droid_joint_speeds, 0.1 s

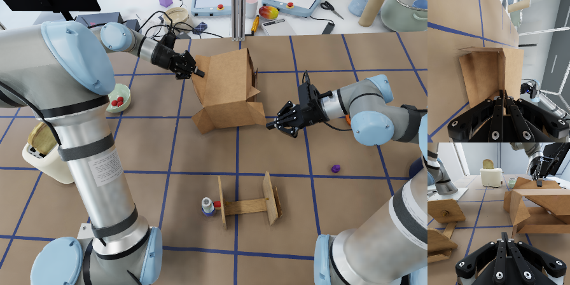R joints 78 -79 132 -130 -36 -107, 442 -109 107, 3 82 -58, 100 -3 0, 1. L joints -79 -128 -82 -101 33 42, 637 133 146, -19 -89 -41, -2 -42 91, 3. Camera 1 -2 775, 49 10 -87, 6 -100 -8

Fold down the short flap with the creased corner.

[0.14, 0.12, 0.00, -0.30, 0.02, 0.23, 0.99, 0.00, 0.00, 0.00, 0.00, 0.00, 0.00, 1.00]
